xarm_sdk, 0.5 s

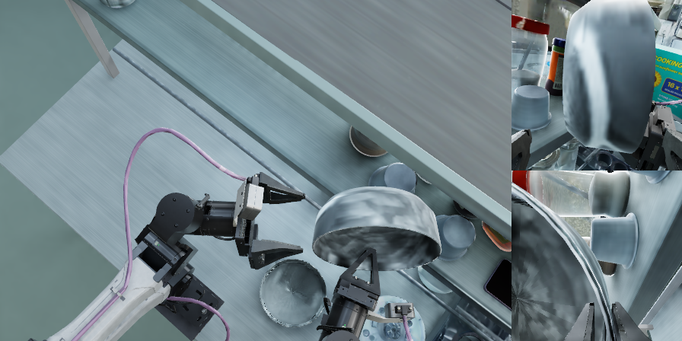R 252 -66 487, 97 25 -6, -3 -12 -99, 11. L 205 63 555, 57 -81 11, -80 -53 26, 89. Camera 44 13 1305, 24 20 -95, 64 -77 0
right.set_servo_cartesian([252.1, -66.1, 486.8, -93.7, -6.4, -75.0])
right.set_gripper_position(102)
left.set_servo_cartesian([205.3, 63.0, 555.1, 67.0, -73.5, 57.5])
left.set_gripper_position(845)

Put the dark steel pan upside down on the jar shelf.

right.set_gripper_position(0)
left.set_servo_cartesian([219.0, 33.5, 553.7, 63.6, -76.7, 63.3])
left.set_gripper_position(850)
